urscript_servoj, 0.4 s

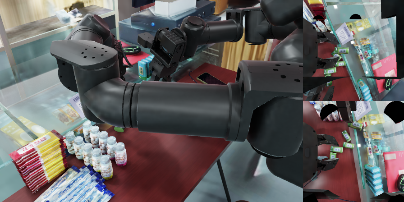R joints -70 -31 75 -99 -144 15 -86, 484 -50 111, 25 0 -97, -14 -99 -4, 56. L joints -94 34 -90 -76 134 59 48, 576 96 151, 32 -13 -94, -36 -93 0, 56. Camera -69 622 694, 53 -63 -57, -76 -65 0
servoj([-1.2263, -0.5420, 1.3172, -1.7238, -2.5195, 0.2658, -1.5027]) # right
rq_move(123) # right
servoj([-1.6456, 0.5873, -1.5731, -1.3257, 2.3304, 1.0342, 0.8345]) # left
rq_move(122) # left

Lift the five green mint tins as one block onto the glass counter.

servoj([-1.2471, -0.4430, 1.4587, -1.6153, -2.5104, 0.1473, -1.4479]) # right
rq_move(126) # right
servoj([-1.6180, 0.5616, -1.5837, -1.2917, 2.2809, 1.0190, 0.7945]) # left
rq_move(123) # left
